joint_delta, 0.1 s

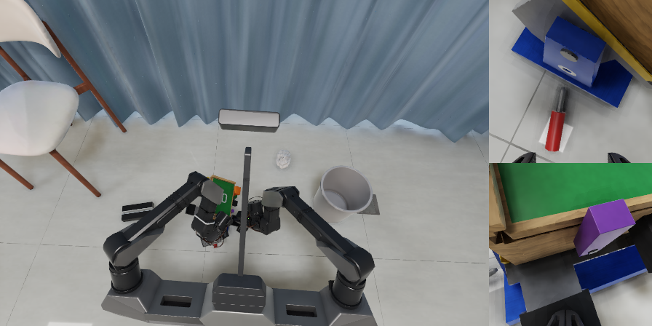R joints 36 170 -77 -66 8 -40, 240 28 68, 26 63 -73, 92 -39 0, 0. L joints -42 159 -47 -57 26 -59, 140 108 92, 14 -2 -99, 44 -90 8, 51. Camera -122 -13 1284, 49 1 -87, 6 -100 2

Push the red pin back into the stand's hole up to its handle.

R497512484516495500500 L496541480479517528501
